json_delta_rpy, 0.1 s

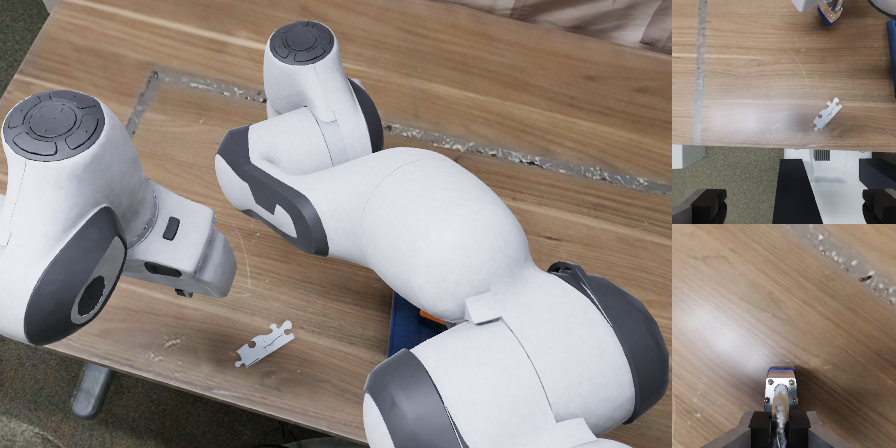R 599 180 82, 3 3 -100, 58 -82 -1, 9. L 328 272 282, 0 0 -100, 0 -100 0, 75. Camera 71 8 1038, 43 11 -90, 24 -97 0

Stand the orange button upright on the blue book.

{"right": {"position": {"x": -0.2, "y": -0.1, "z": -0.6}, "grip": 0.00}, "left": {"grip": 1.00}}
